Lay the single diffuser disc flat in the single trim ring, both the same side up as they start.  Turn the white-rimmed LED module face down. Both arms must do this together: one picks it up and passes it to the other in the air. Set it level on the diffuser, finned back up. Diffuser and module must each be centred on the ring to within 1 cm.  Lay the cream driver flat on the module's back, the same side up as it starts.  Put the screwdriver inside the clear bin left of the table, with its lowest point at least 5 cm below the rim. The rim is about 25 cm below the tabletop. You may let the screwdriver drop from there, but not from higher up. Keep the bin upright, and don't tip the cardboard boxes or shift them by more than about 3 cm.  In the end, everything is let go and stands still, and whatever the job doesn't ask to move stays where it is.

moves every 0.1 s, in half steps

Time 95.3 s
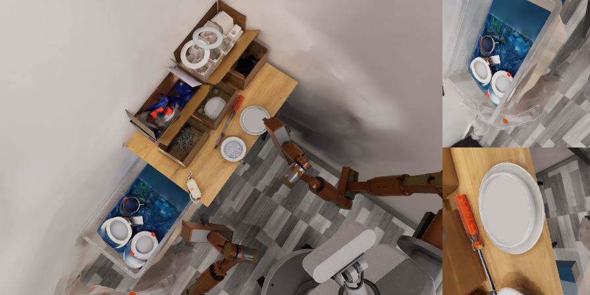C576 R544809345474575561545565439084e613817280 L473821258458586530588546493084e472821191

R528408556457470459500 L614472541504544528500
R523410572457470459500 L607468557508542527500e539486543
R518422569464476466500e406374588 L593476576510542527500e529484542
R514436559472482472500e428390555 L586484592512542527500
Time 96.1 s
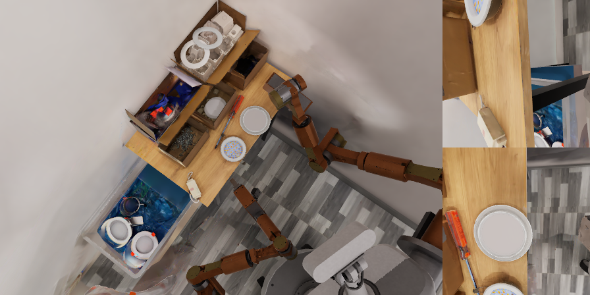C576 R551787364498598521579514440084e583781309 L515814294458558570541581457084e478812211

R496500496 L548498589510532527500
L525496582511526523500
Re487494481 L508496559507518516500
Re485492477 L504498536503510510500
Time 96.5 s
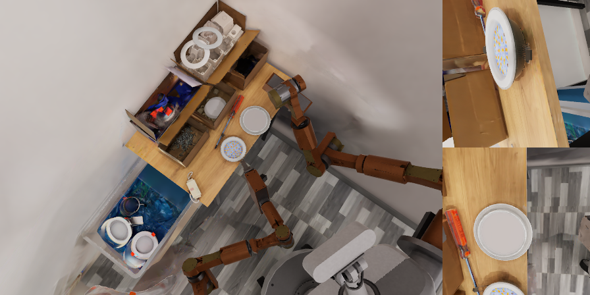C576 R551787364498598521579514440084e581780305 L520814308463548580521588457084e474807217

L501498516
hold
hold
hold
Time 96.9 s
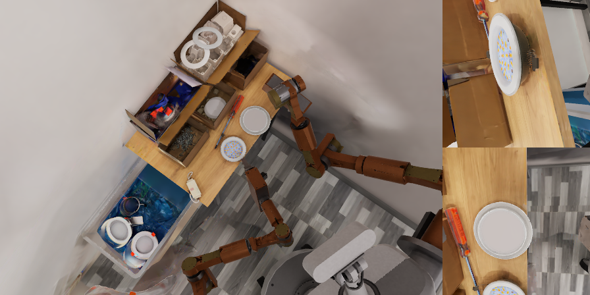C576 R551787364498598520579514440084e580779304 L520814310464547580520588457084e474806218

hold
hold
hold
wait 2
L498506506494500498500
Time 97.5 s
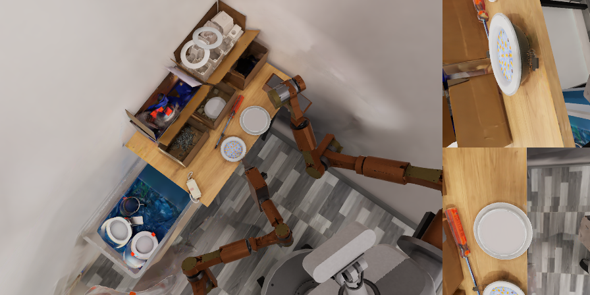C576 R551787364498598520579514440084e580779304 L520814310464548580520588456084e474806219

L493510512488500493500
L484520525473500486500
L480530537461500483500
L479526539461500481500
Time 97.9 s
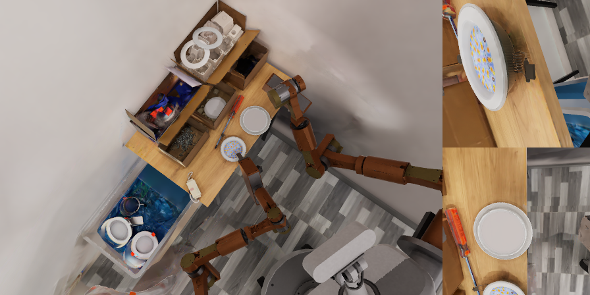C576 R551787364498598520579514440084e580779304 L517820315469568567527574438084e474802222

L482526537463500482500
L486526525477500488500
L495524512490500495500
L498528504
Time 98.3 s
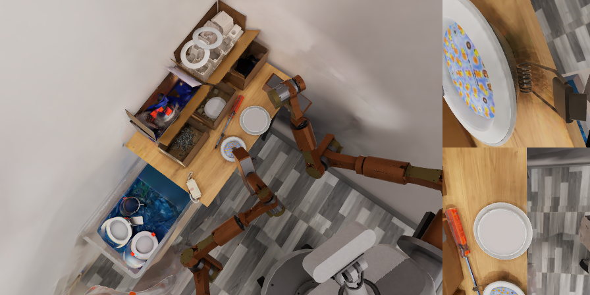C576 R551787364498598520579514440084e580779304 L514824320475578557532562428084e475799226

L500530502
L510520493
L519510483
L528506478
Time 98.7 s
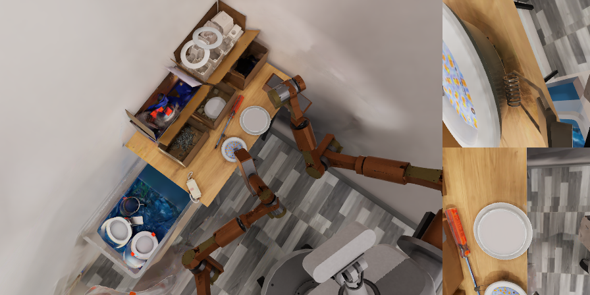C576 R551787364498598520579514440084e580779304 L516826319474577558532563430084e476801225

L532506476
L532504476
L530506476
L519488485
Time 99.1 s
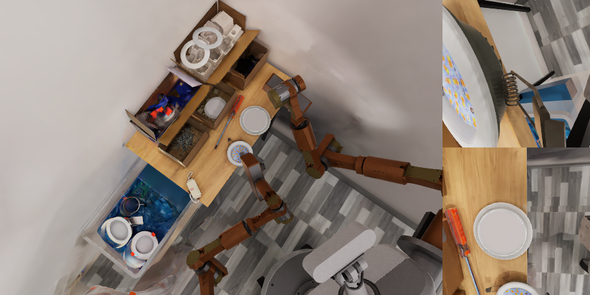C576 R551787364498598520579514440084e580779304 L522826315474578557532563429084e479802224

L509472493e497482518
L500476500514500505494e486494505
L496484506531500514494
L494496504545500521487
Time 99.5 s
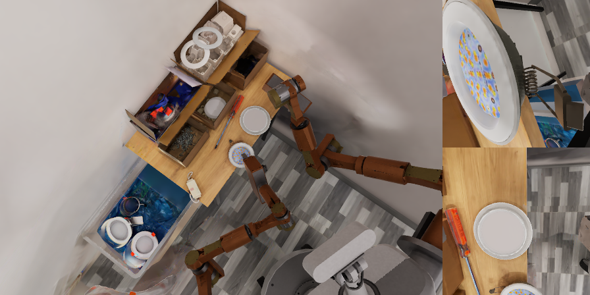C576 R551787364498598520579514440084e580779304 L522822315469567568527575439077e477802223

L494498506555500524488
L494502504554500526485
L494500506556500528487
L494500506554500526485
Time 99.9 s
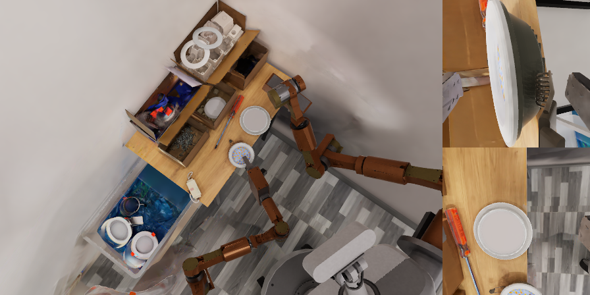C576 R551787364498598520579514440084e580779304 L521821316460526588512596476058e474807217

L494500504551502523489
L498500502537502518492
L498500500523500514494
L500498500510500505500
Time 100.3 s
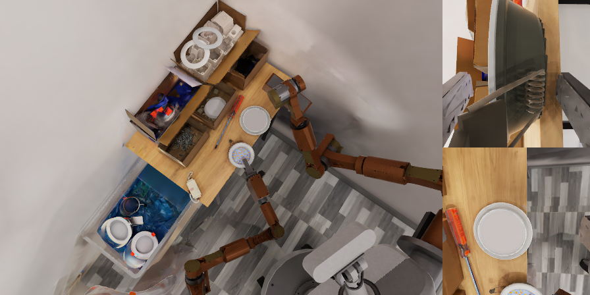C576 R551787364498598520579514440084e580779304 L520821317459500591500600500048e474808215

hold
hold
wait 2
L498500502500506500500
L496500502500512500500
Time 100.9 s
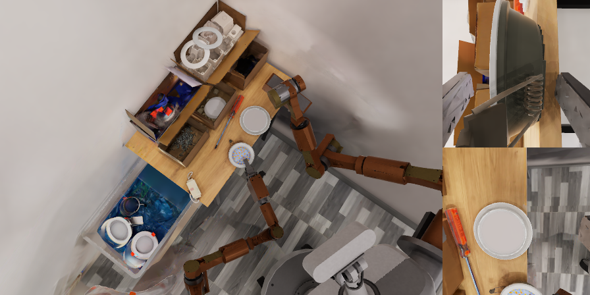C576 R551787364498598520579514440084e580779304 L520822317462500592500600500048e473808215

L494500502500512500500
L496500502500514500500
L496500500500508500460
L496500500500502500460
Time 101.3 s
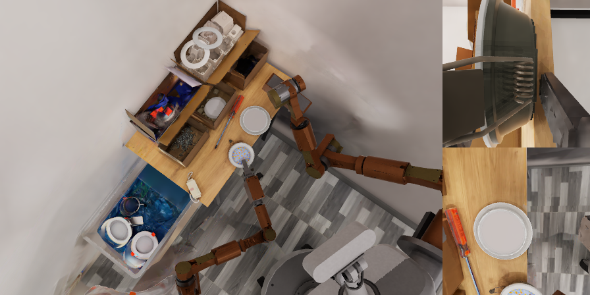C576 R551787364498598520579514440084e580779304 L519823317469501595500600499029e466807214

L500498500500500500471
L500500500500500500477
L500500500500500500477
L500500500500500500477
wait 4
L500488502
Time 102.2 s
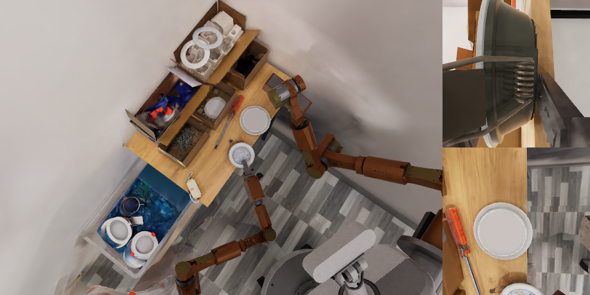C576 R551787364498598520579514440084e580779304 L520822317469501595500600499024e466807214

L502476506
L501456510503502492490
L499444512505504484490
L499446512511508457490
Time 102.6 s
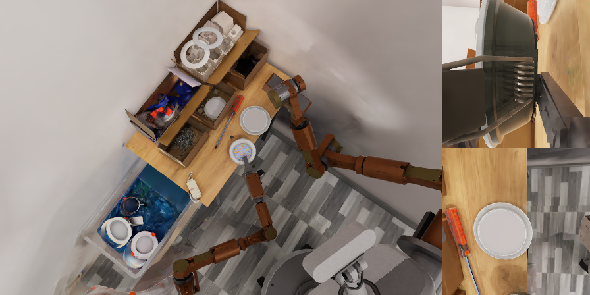C576 R551787364498598520579514440084e580779304 L520813319471501596511599502024e464805215

Re493496490 L497458512515514431490
Re493496490 L495462512515516417490
L493460512516518411490
L495462514516516409490
